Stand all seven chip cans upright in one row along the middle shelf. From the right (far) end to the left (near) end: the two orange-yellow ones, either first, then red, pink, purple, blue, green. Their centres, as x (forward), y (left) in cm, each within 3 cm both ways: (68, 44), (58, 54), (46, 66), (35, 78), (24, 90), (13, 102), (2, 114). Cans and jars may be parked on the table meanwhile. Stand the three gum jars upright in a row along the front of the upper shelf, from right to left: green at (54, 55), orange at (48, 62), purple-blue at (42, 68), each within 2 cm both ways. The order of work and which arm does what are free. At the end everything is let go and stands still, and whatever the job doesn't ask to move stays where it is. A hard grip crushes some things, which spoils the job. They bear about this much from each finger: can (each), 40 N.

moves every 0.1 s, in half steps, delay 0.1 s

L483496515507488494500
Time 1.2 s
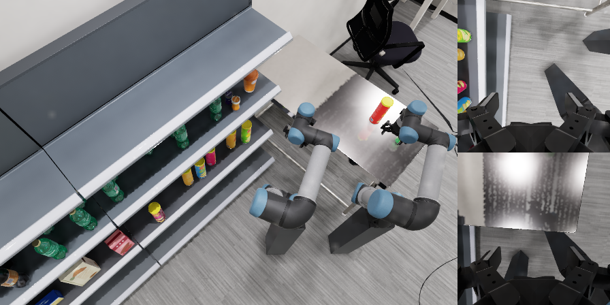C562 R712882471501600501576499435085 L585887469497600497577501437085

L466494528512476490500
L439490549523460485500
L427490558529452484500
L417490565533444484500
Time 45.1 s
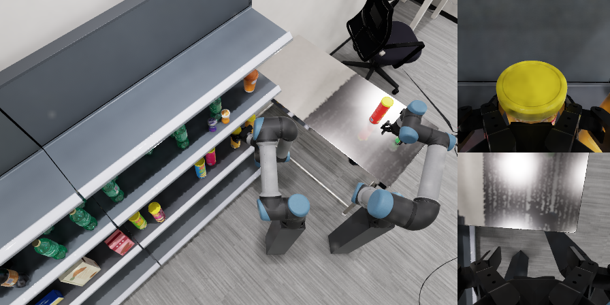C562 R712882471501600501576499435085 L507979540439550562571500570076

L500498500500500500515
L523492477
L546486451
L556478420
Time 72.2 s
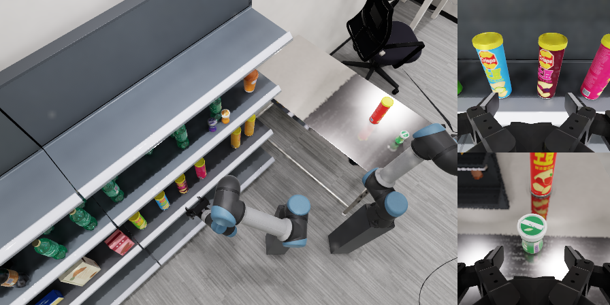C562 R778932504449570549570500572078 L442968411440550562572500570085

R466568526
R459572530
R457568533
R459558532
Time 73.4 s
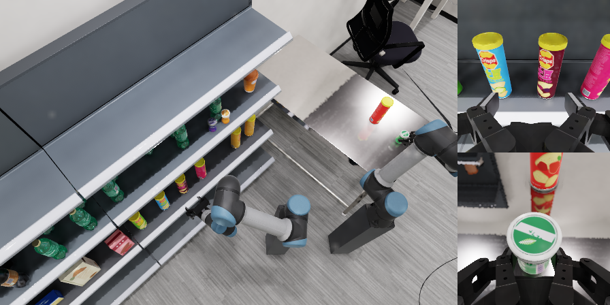C562 R768949513449571549569500572043 L442968411440550562572500570085

R496490499500500500460
R496486499500500500460
R496474499
R498464499
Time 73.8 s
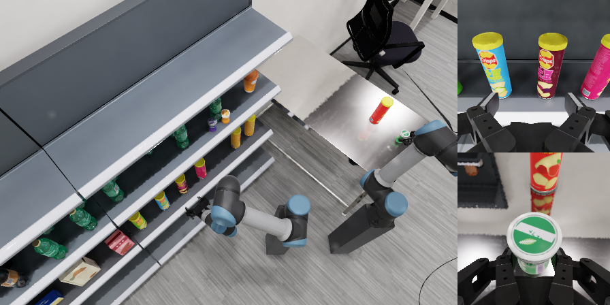C562 R767946513449571549569500572043 L442968411440550562572500570085

R498470501
R498486501
hold
hold
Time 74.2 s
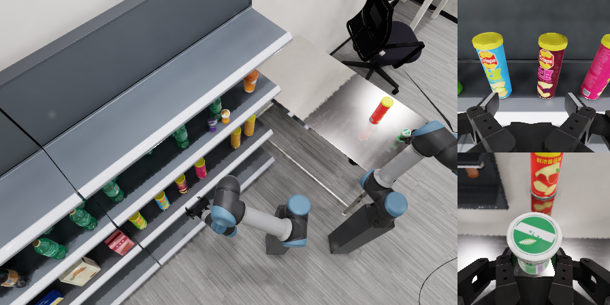C562 R767943513449571549569500572043 L442968411440550562572500570085

R467490501500498500490
R434480500500496500490
R386464501500494500490
R363458501500492500490
R347454502500492500490
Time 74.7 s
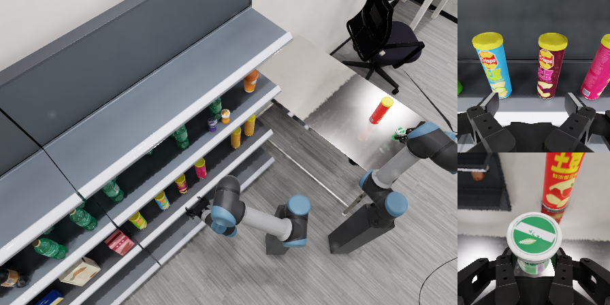C562 R751938513448571548567500574043 L442968411440550562572500570085

R348454500500492500490
R346454500498494501490
R348454500498492501490
R346456500500492500490
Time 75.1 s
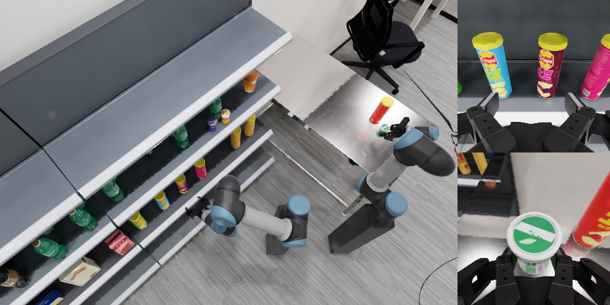C562 R724929514446571545564500577043 L442968411440550562572500570085

R346456498500492500490
R346456500501494502490
R348456500501494502490
R348456498500492500490
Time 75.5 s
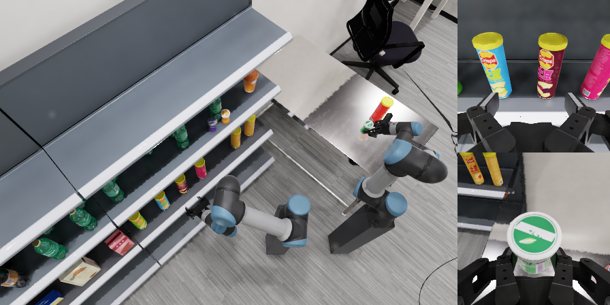C562 R693920514443570543560500580043 L442968411440550562572500570085

R348456498500492500490
R348456498498492501490
R348456500500492500490
R348454500500492500490
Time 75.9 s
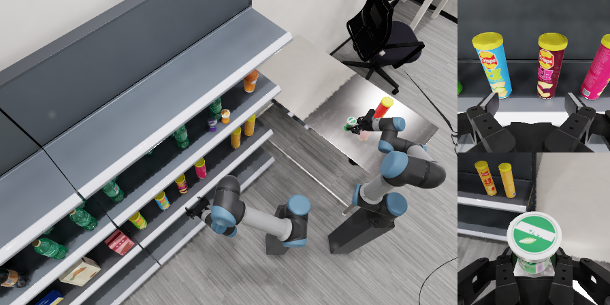C562 R669913514441571540556500583043 L442968411440550562572500570085

R349454501500492500490
R351456501500494500490
R351456501499494498490
R350456499500494500490
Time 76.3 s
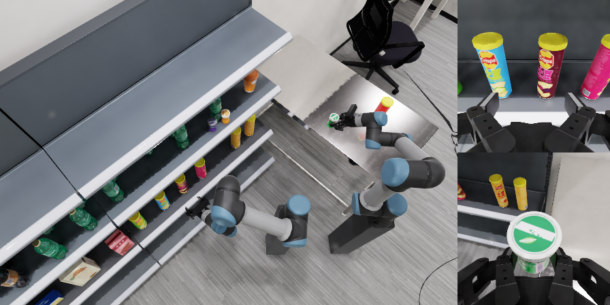C562 R641904514440571537553500585042 L442968411440550562572500570085

R349456501500492500490
R349458501500492500490
R349456501500492500490
R350456499498494501490
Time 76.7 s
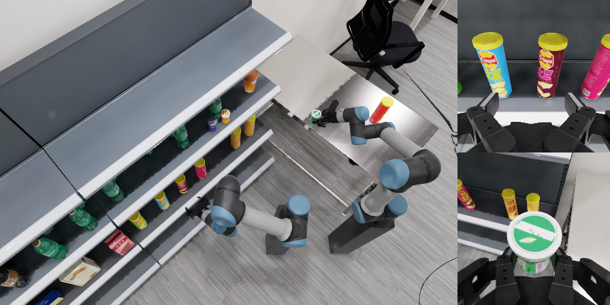C562 R614896514438570534548500588042 L442968411440550562572500570085

R351458501498492501490
R351458501499492498490
R349458501500492500490
R348458500500494500490
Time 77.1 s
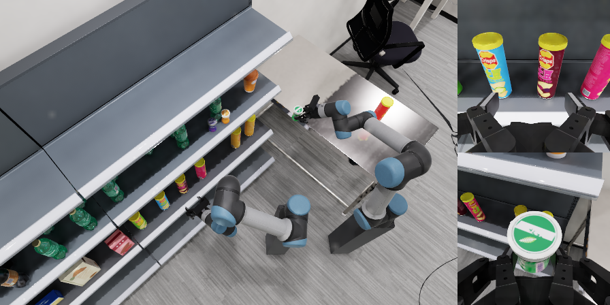C562 R587887515436571531544500590042 L442968411440550562572500570085

R348460500498494501490
R349466503499492498490
R353474509499492498490
R355484516500492500490
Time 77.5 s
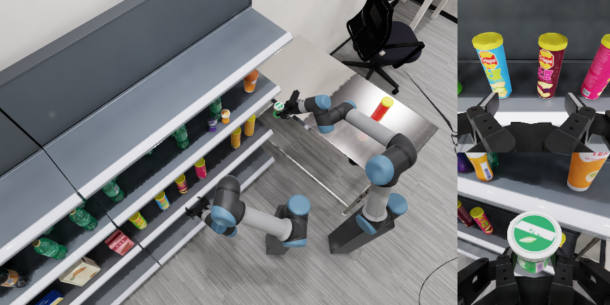C562 R559880515435571528540500592042 L442968411440550562572500570085

R358490522
R362502527500494500490
R365508530499494498490
R368514531499492498490
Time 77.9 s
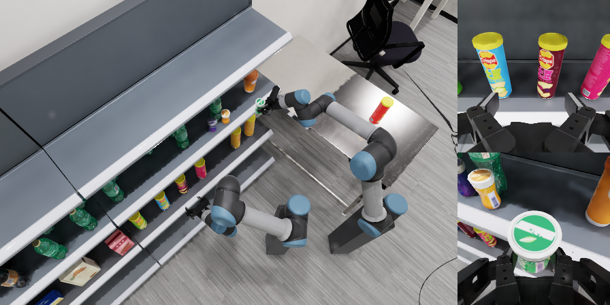C562 R534878520434570526536500593042 L442968411440550562572500570085

R368516531499494498490
R376518531500494500490
R383522529
R420536519498496501490
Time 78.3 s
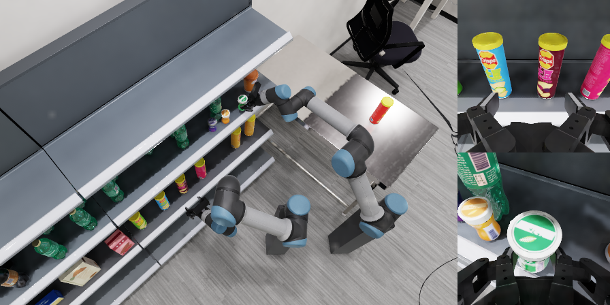C562 R510881527433570523533500594042 L442968411440550562572500570085

R453550509
R485546500
R492530500
R497518497
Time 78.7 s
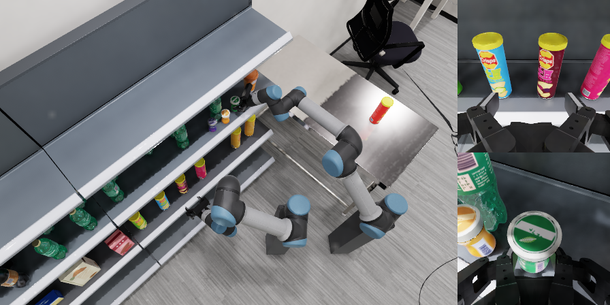C562 R506887528433570522532501595042 L442968411440550562572500570085

R498516499
R499512496
R499506498
R499506498
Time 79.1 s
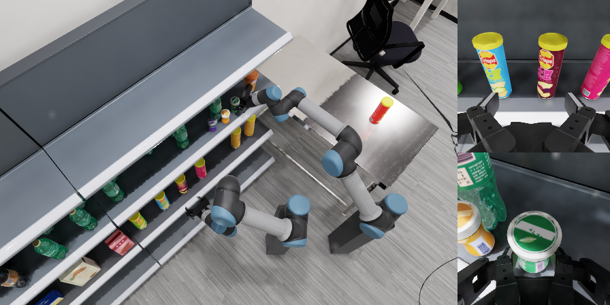C562 R506888528433570522532501595042 L442968411440550562572500570085

R498504499
R498504499
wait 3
R499502498500500500528
R500502500500500500528
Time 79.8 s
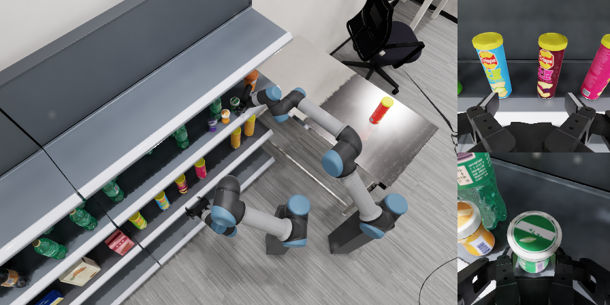C562 R506888527433570522532501595042 L442968411440550562572500570085

R500502500500500500528
R500498500500500500520
R532490489500500500508
R566482477
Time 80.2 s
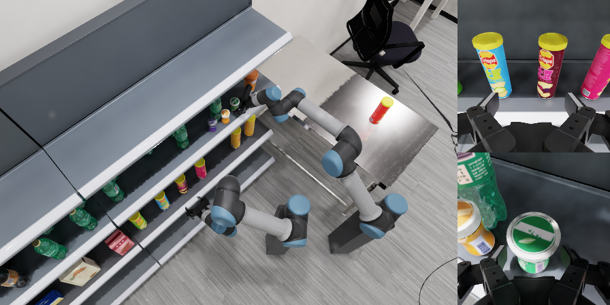C562 R507889527433571522532501595070 L442968411440550562572500570085

R605466466
R618460462
R634462466
R639468471502502501500
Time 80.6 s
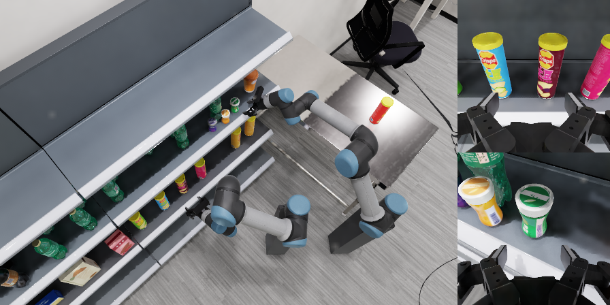C562 R527884520433571522532501595070 L442968411440550562572500570085

R649482485502504501500
R654492494503506503500
R657506505502508506500
R659512511502508506500
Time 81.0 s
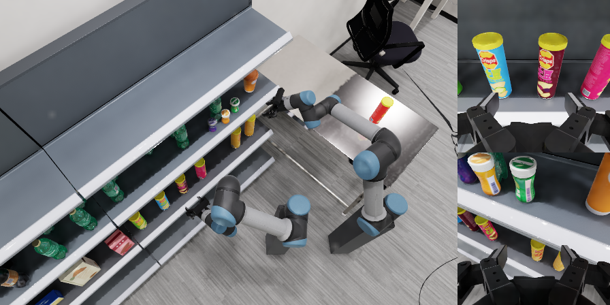C562 R554883518433570525535500594070 L442968411440550562572500570085

R660516515504508505500
R660514515504508505500
R662514512504510505500
R660516513502510506500
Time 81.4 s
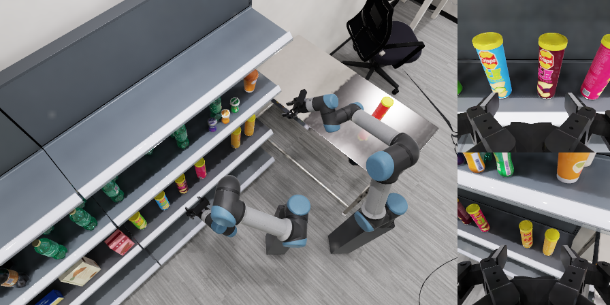C562 R583886521432567530540501592070 L442968411440550562572500570085

R660518513504508505505
R660516513504508505505
R662516512504508505505
R660516513504508505500
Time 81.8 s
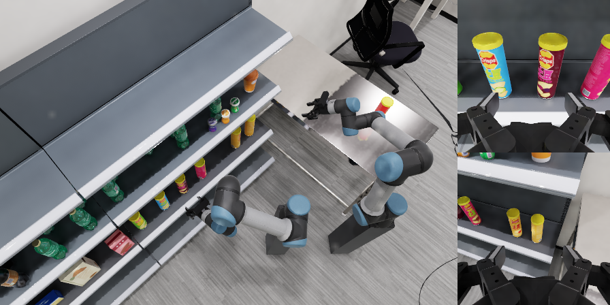C562 R612890523432565534545500589075 L442968411440550562572500570085

R660518513504508505500
R659518511503508503500
R661520510503510503500
R659518511504510505500
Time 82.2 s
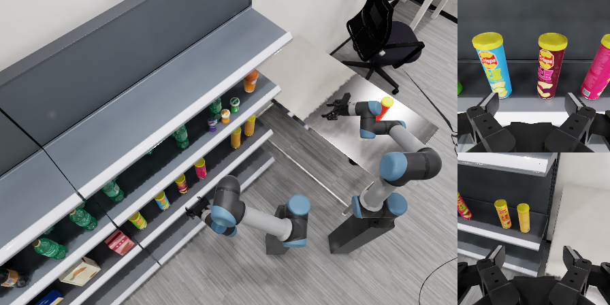C562 R641894526432562539550500587075 L442968411440550562572500570085

R660520513504510505500
R660520513504508505500
R659520511503508503500
R659518511504508505500
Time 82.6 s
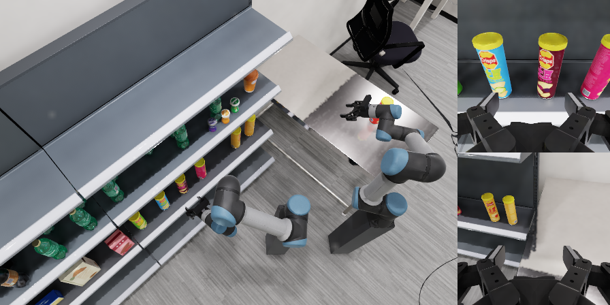C562 R674898529433559544555500583075 L442968411440550562572500570085

R659518511504508505505
R659520511504508505505
R659520511503510503506
R660520513503510503500
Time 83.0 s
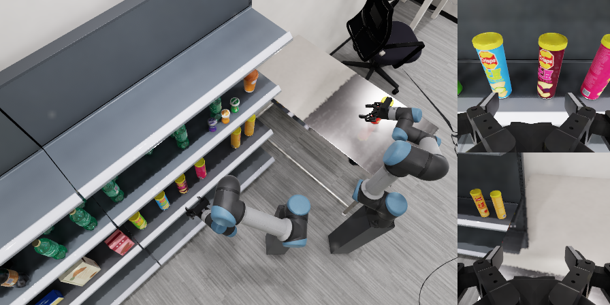C562 R699902530433557548559501581080 L442968411440550562572500570085

R660520515505510503500
R660520515505508505500
R660520515505508505500
R660518515503508503500
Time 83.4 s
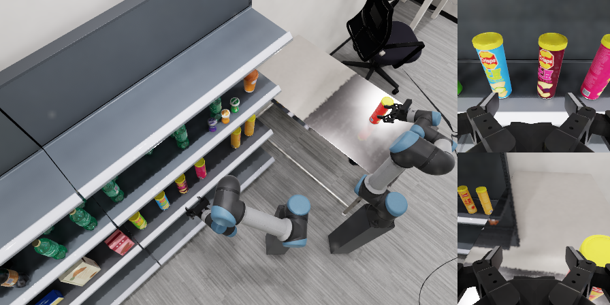C562 R728906533434554553563500577082 L442968411440550562572500570085

R651518518503510503500
R643518522503510503500
R593514534505508503500
R549510542505508503500
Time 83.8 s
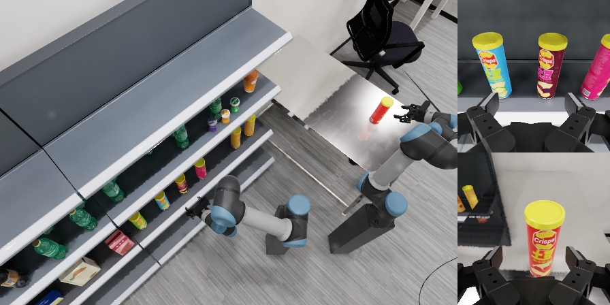C562 R753909537437551558568500574082 L442968411440550562572500570085

R509504531
R504500513
hold
hold
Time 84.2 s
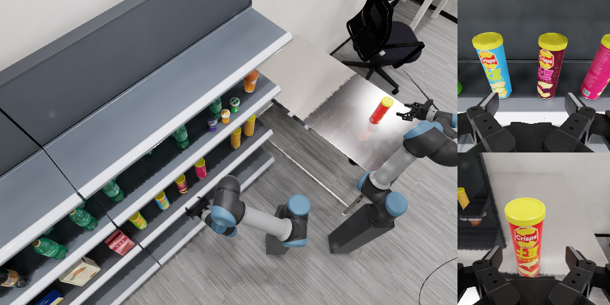C562 R753910541438550560569500572082 L442968411440550562572500570085

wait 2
R478506510
R454516521
R429526535
R424528540
R430524545
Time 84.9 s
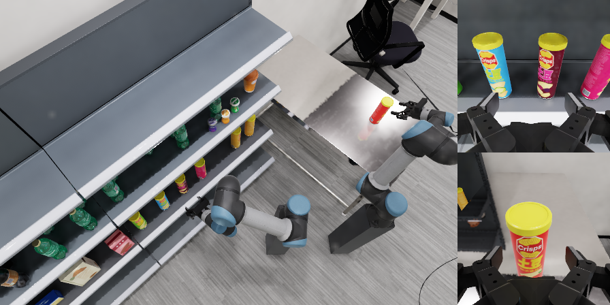C562 R744913546438550560569499572082 L442968411440550562572500570085

R440522546
R457516537
R468514528
R485504513498498501460
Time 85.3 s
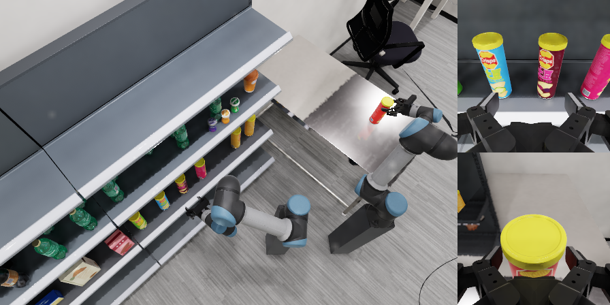C562 R735915553438550560569500572082 L442968411440550562572500570085

R493500504500498500460
R500496500500500500460
R500496500500500500460
R500488500500500500460
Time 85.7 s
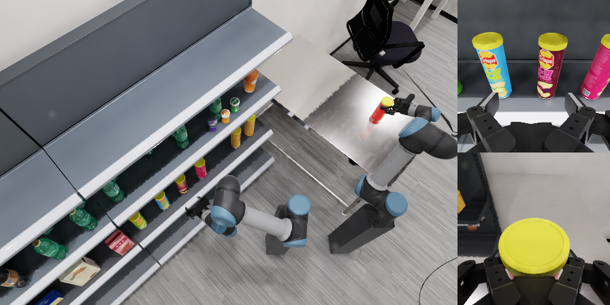C562 R734915554437550560569500572064 L442968411440550562572500570085

R499482498500500500460
R499468498
R500460500
R502468499
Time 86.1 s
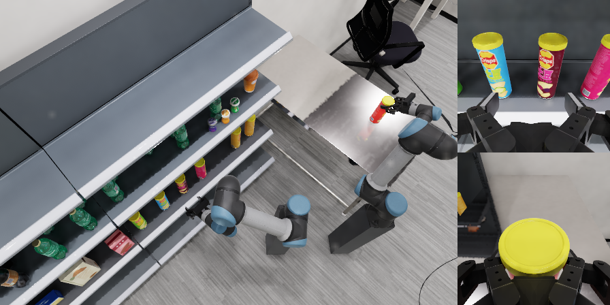C562 R734911554437550560569501572064 L442968411440550562572500570085

R502484499
R500496500
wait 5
R468498488
R435498477500498500490
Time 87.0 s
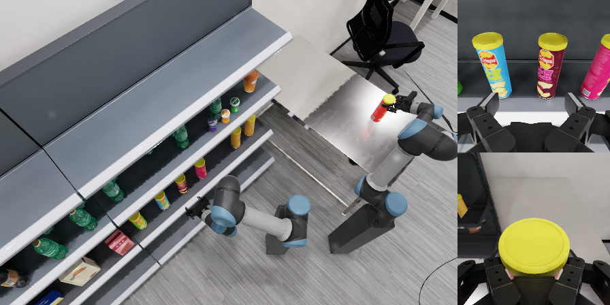C562 R733909553437550560569500572064 L442968411440550562572500570085

R388496463
R367496457500496500490
R350496449500496500490
R350498449500494500490
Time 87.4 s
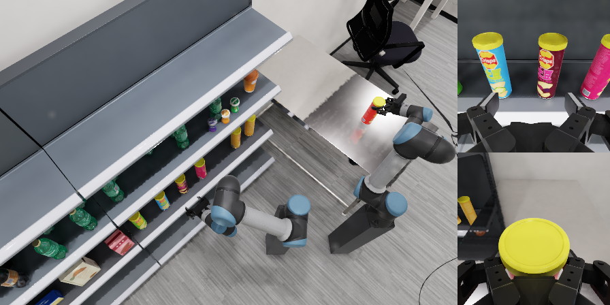C562 R711908546436550559568500574064 L442968411440550562572500570085

R348498450
R348498450498496501490
R350498449498496501490
R350498449
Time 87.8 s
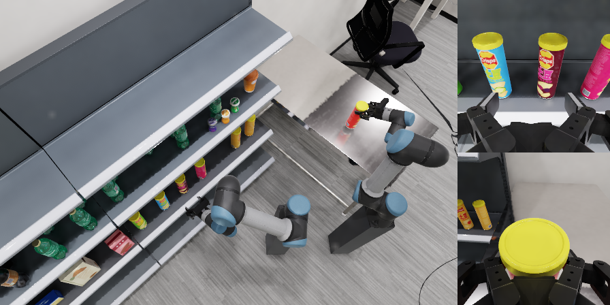C562 R680907536434550557565500576064 L442968411440550562572500570085

R350500449500496500490
R348500448500496500490
R350500449498494501490
R350500449
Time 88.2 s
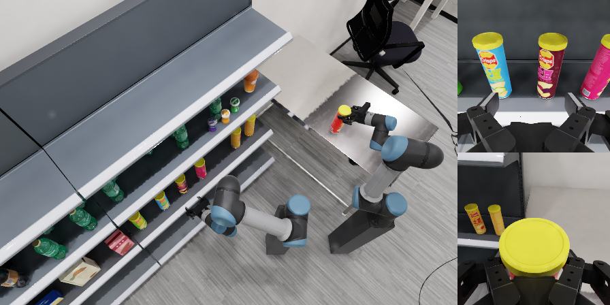C562 R656906528433550555563499577064 L442968411440550562572500570085

R351508451498494501490
R350516453
R350532462498494501490
R351542467
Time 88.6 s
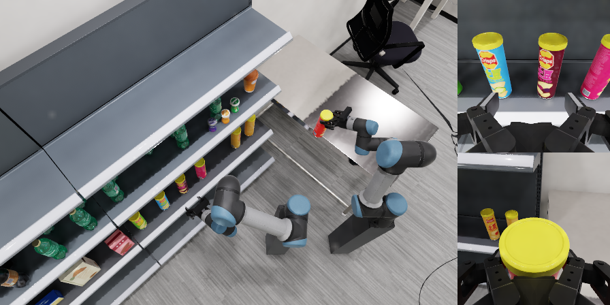C562 R626909520431550553561500579064 L442968411440550562572500570085

R354560477498496501490
R358570482500496500490
R361578487
R361578487499496498490
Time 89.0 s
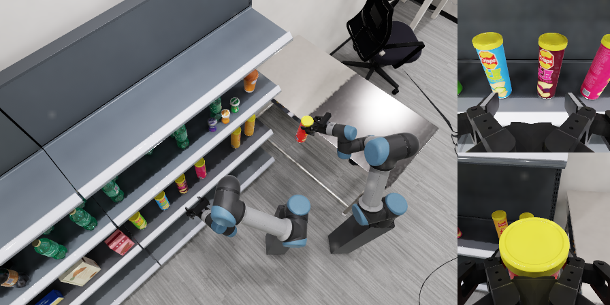C562 R603919517430549552559499581064 L442968411440550562572500570085

R361580487498496499490
R361580487498494501490
R361580487
R364580489500496500490
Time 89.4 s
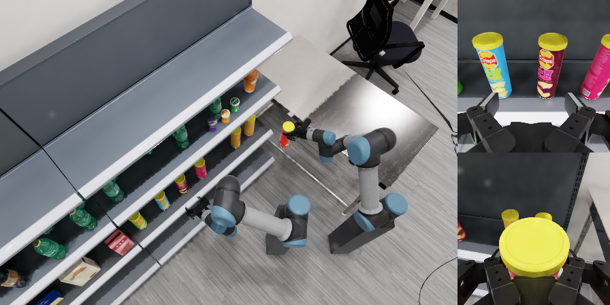C562 R578932515428550549557500582064 L442968411440550562572500570085

R363580487499496498490
R363582487
R363582487498496501490
R363582487498496501490
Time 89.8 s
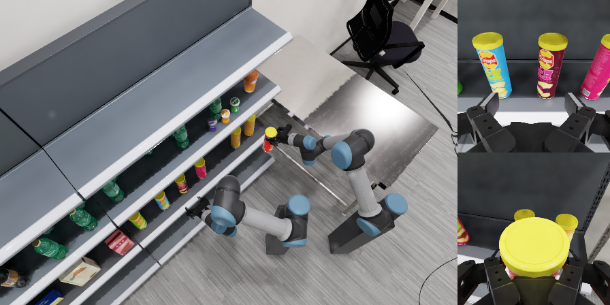C562 R553946513428550548555500584064 L442968411440550562572500570085

R363582487500494500490
R363584485
R363580487499496498490
R363576487498496499490
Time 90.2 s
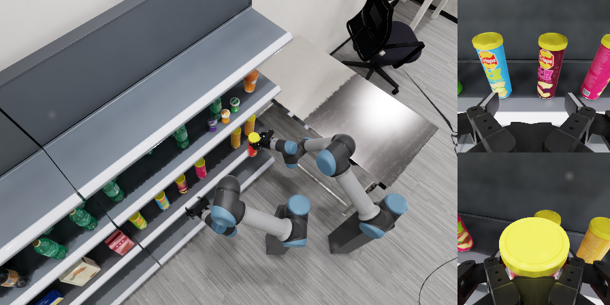C562 R528959511426549546552500585064 L442968411440550562572500570085

R363564487
R363556487499496498490
R365544486499496498490
R365536486
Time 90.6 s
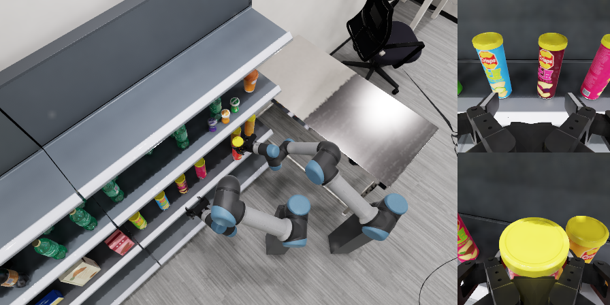C562 R502968509425550544550499587064 L442968411440550562572500570085

R374530488498496501490
R382530488
R421542491
R456558492
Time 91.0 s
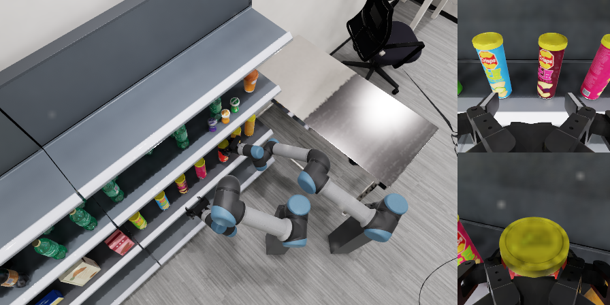C562 R481972507424549542548500587064 L442968411440550562572500570085

R489552497
R497538497
R501524498
R501520498
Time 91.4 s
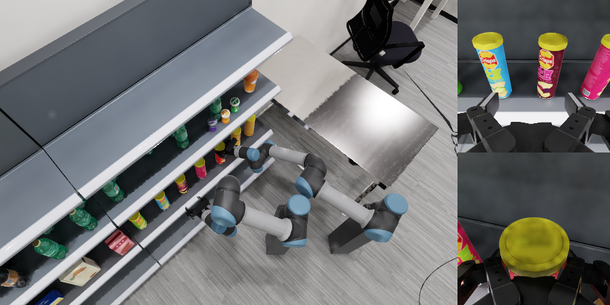C562 R479978507424550542548500587064 L442968411440550562572500570085

R501514498
R501512498
R501510498
R501510498
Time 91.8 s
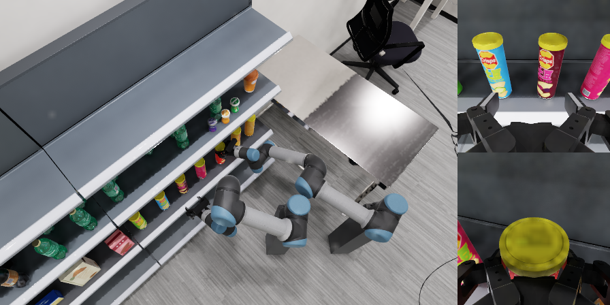C562 R479978507424550542548500587064 L442968411440550562572500570085

R501510498
R501508498
R499506498
R499504498
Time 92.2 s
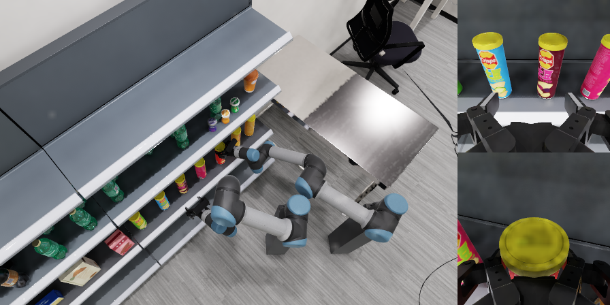C562 R479979507424550542549500587064 L442968411440550562572500570085

R499504498
R501504498
R501504498
R501504498499498498521
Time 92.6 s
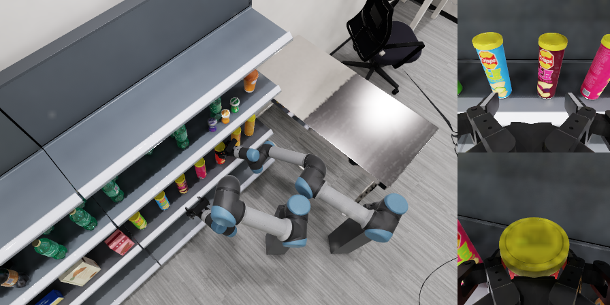C562 R479979507424550542549500587064 L442968411440550562572500570085

R500506500499498498521
R500504500499498498521
R500502500500500500515
R525492487
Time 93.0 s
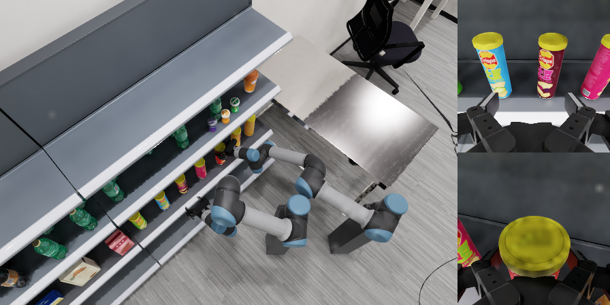C562 R479980507424550541548500588085 L442968411440550562572500570085

R549484476
R584474458
R595466452
R607458445
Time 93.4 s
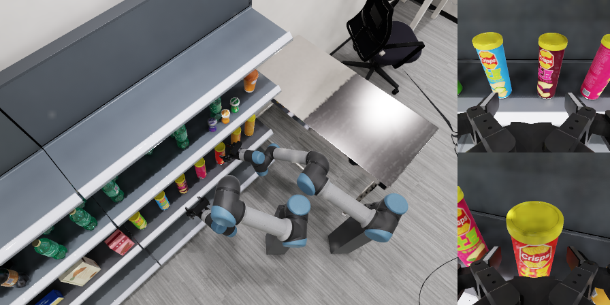C562 R492978499424551541548500588085 L442968411440550562572500570085

R609456444
R612452441
R614452441
R598456449
